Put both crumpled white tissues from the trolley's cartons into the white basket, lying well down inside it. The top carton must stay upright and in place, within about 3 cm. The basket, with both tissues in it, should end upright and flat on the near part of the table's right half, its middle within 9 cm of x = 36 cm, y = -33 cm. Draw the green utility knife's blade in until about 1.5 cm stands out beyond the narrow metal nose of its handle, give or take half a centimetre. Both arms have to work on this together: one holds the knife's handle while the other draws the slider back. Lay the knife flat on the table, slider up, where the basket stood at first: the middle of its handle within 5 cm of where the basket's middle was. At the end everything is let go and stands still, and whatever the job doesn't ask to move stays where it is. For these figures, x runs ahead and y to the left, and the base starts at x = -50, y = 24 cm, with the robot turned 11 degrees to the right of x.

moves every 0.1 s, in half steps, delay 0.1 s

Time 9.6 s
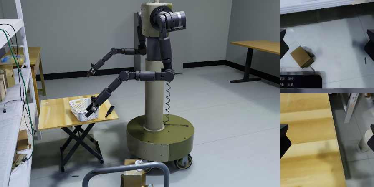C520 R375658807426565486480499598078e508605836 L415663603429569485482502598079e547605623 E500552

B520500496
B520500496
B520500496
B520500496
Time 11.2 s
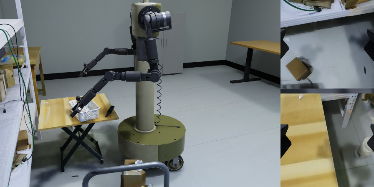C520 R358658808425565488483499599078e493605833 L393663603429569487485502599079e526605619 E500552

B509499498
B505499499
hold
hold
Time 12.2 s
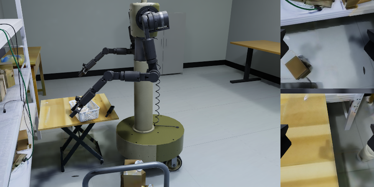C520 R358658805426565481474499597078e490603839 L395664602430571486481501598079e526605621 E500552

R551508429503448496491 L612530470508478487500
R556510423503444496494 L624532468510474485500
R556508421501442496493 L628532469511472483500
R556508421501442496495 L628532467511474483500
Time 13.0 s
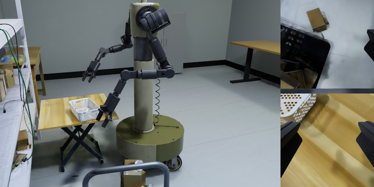C520 R383663771470570435409498541058e471592859 L447676588456586475444495583079e552600631 E500552

R550504422501448496493 L626532468511474483500e553468496
R547502430501452496500 L626530466511474483500
R532498448501466496500 L625532464510474485500
R519498466500480498500 L623538462510474485500e543474484
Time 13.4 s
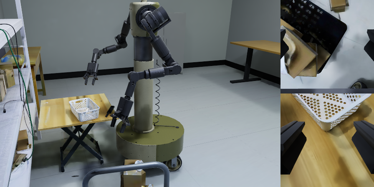C520 R393664757495571429400501508051e460590850 L473683581471592475428496569079e561595632 E500552

R508498485500490500500 L616546457510476487500e537476471
R503500496 L610554452510480487500
L594556451508482489500
L578556451505484491500
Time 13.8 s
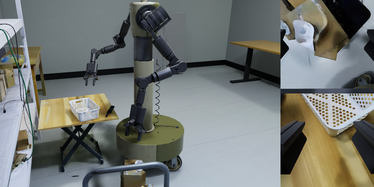C520 R394664755498571429400501504051e457590848 L494693573483596478419499558079e567591628 E500552

L554540466503490494500
L534524477503494496500
L516512490
L503502496
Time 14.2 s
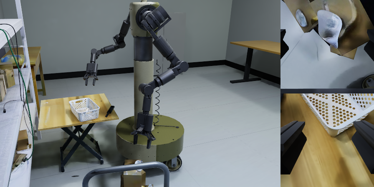C520 R394664755498571429400501504051e457590847 L506701566489597479415501552079e568590623 E500552

hold
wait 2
L498514500
L496528499
L490558499500498500500
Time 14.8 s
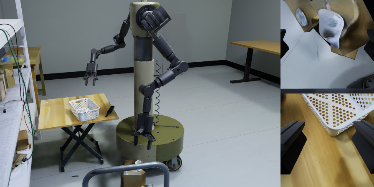C520 R394664755498571429400501504051e457590847 L506704566489597479414501552079e566591623 E500552

L486582498500496500500
L481586495
L481586491
L486570488
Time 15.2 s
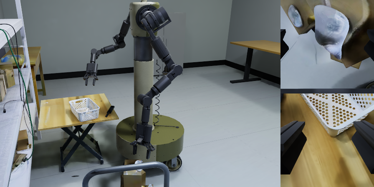C520 R394664755498571429400501504051e457590847 L504722565490597479413501550079e557596621 E500552

L488556488
L489542490
L493534491
L497518495
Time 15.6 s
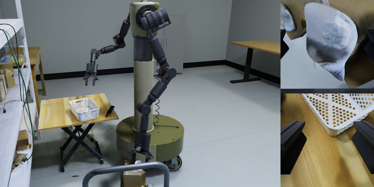C520 R394664755498571429400501504051e457590847 L503732563490597479413501550079e549598618 E500552

L496504497
hold
hold
hold
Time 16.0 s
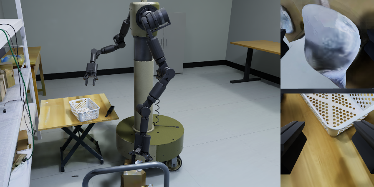C520 R394664755498571429400501504051e457590847 L502733562489597479413501550079e547599617 E500552

hold
L500498500500498500460
L500500500500498500460
L500500500500500502465
L500498500500500502485
L500500500500500500486
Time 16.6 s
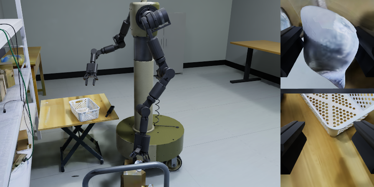C520 R394664755498571429400501504051e457590847 L501732562488597479413501550051e547599617 E500552

L500500500500500500485
L500488500
L500476500
L500456500
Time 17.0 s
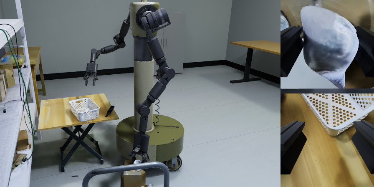C520 R394664755498571429400501504051e457590847 L500731562488597478413500550051e548598617 E500552

L502438502
L504432503
L506434501
L504452501
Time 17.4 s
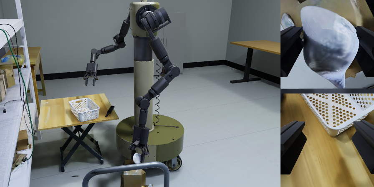C520 R394664755498571429400501504051e457590847 L500716562488597479414500550051e556596619 E500552

L502468500
L502484500
L502496500
hold
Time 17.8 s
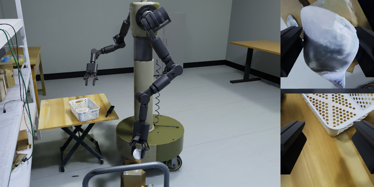C520 R394664755498571429400501504051e457590847 L500712562488597479414500550051e559595620 E500552

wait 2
L488496512500504500490
L478492523502508500490
L459482544504516503490
L442476564503522505490
